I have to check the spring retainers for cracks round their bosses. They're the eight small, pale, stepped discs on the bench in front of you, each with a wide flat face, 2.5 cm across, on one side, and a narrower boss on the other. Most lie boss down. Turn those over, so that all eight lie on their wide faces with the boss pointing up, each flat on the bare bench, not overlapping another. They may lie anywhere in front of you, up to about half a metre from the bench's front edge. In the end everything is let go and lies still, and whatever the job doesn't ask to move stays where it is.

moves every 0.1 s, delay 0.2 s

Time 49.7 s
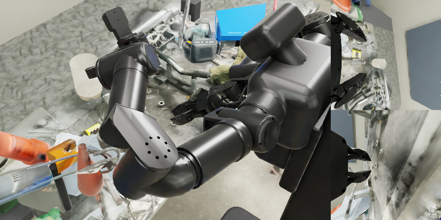C545 R504747483418556511487500401036e610690541 L450668461445558560574500568105e487633340

R499498501
R499498501
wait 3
R498507500
R497515501
R498520501
R500519500
R500513499
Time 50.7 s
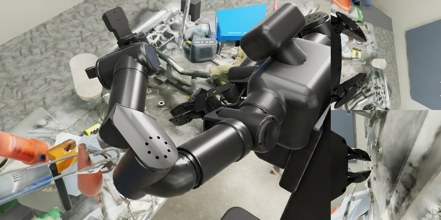C545 R503750484417555511486500401036e609692540 L450668461445558560574500568105e487633340

R501509499
R501505499500500499475
R501503499500500499475
R501502500500500499481
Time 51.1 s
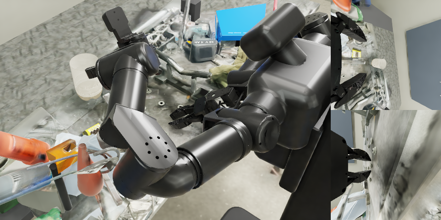C545 R502753484418556511486500401031e609693539 L450668461445558560574500568105e487633340

R501502500500500499489
R501502500500500499489
R501502500500500500489
R494494499500495500490
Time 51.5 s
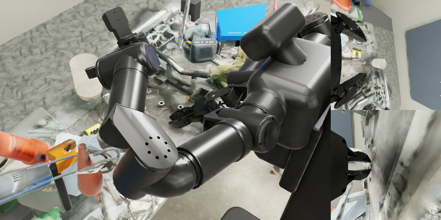C545 R502754484418556511486500401024e609693539 L450668461445558560574500568105e487633340

R488487499500490499490
R484480502496492501490
R481475503491495502490
R488484503494498501490
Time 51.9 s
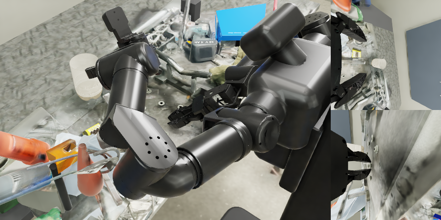C545 R499750482418557501496497400024e609690541 L450668461445558560574500568105e487633340

R493491506
R499498502
R499499501
R499499501
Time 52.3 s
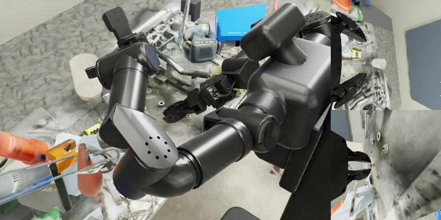C545 R496747483418557496498491400024e610689541 L450668461445558560574500568105e487633340

R499499501
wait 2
R499499501480514500490
R500499501460527499490
R503504500454531498490
R503505499454531498490
R503504496453531498490
R502502495453531499490
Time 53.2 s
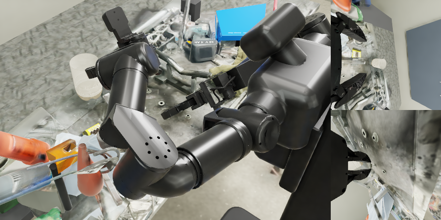C545 R496746484417556497460437433024e617697536 L450668461445558560574500568105e487633340

R502500495453531499490
R502500495453531499490
R501499495453531499490
R501499496452531499490
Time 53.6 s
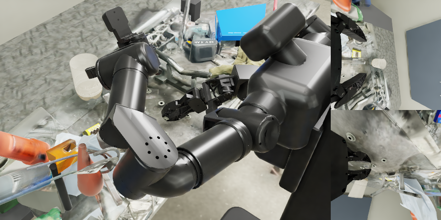C545 R496747484417556497444418510024e622710524 L450668461445558560574500568105e487633340

R500497498453532500490
R501497500453533499490
R501499500452532499490
R501499502452533499490
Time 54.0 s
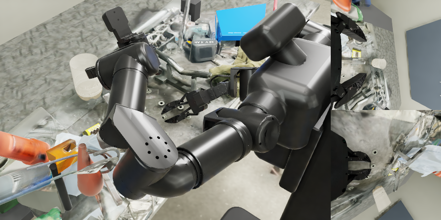C545 R496747483417556497464452580024e626723502 L450668461445558560574500568105e487633340

R502506504468522503490
R501509502485510508490
R504516501492505506490e524495487
R503514500494503505490e519495499
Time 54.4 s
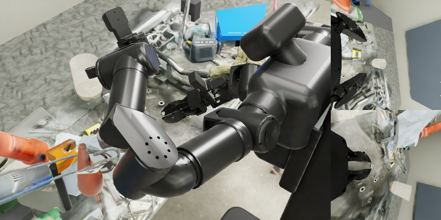C545 R495747483413550497493493600024e629729475 L450668461445558560574500568105e487633340

R502510502497502505490
R502510500497502505490
R502509499498501504490e512496506
R502508500e508497513
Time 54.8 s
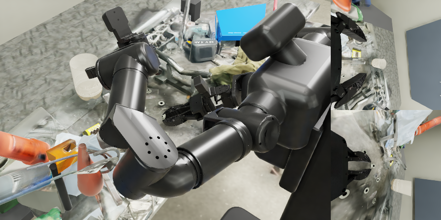C545 R496751483409542497496499600024e636728473 L450668461445558560574500568105e487633340

R501506499
R499502497500500501514
R499502497499500501514
R500501497499499500511e502499510
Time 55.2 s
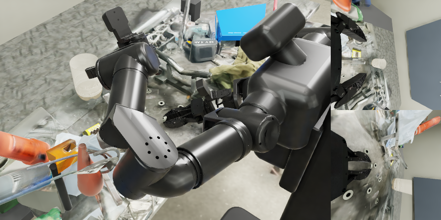C545 R496754484409540498497500600025e639727475 L450668461445558560574500568105e487633340

R501501498e502499510
hold
R500501498
R500501498
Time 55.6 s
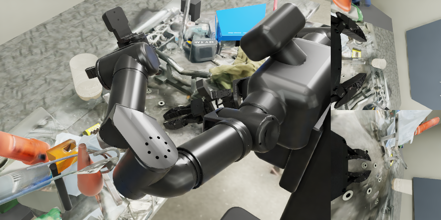C545 R496754484409540497497500600036e639727477 L450668461445558560574500568105e487633340

hold
hold
hold
hold
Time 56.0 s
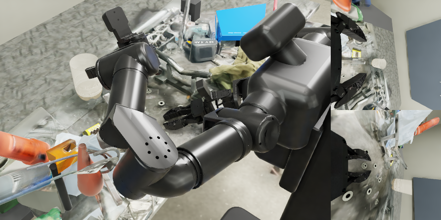C545 R496754483409540497497500600036e639727477 L450668461445558560574500568105e487633340

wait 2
R500491505500502500500
R499482509
R495478522500506501500
R492479534501509502500
